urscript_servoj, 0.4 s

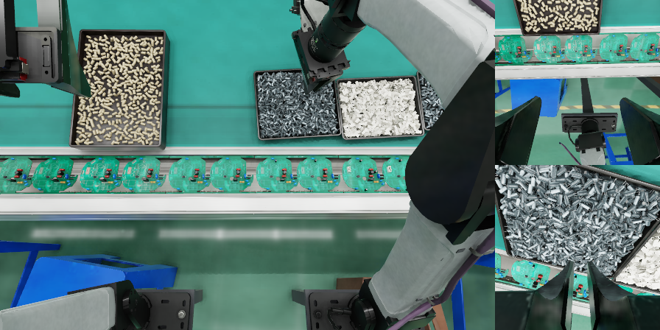R joints 10 116 103 -57 -4 -8, 431 -128 123, 33 13 -94, 32 -95 -2, 15. L joints 11 85 109 -88 6 10, 271 250 308, 46 -2 -89, -1 -100 1, 87. Camera 55 6 558, 41 0 -91, 0 -100 0
servoj([0.1744, 2.0223, 1.8002, -0.9971, -0.0686, -0.1349]) # right
rq_move(212) # right
servoj([0.1926, 1.4848, 1.9074, -1.5274, 0.1062, 0.1779]) # left
rq_move(0) # left

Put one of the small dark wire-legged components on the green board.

servoj([0.1800, 2.0418, 1.7612, -0.9463, -0.0581, -0.1242]) # right
rq_move(209) # right
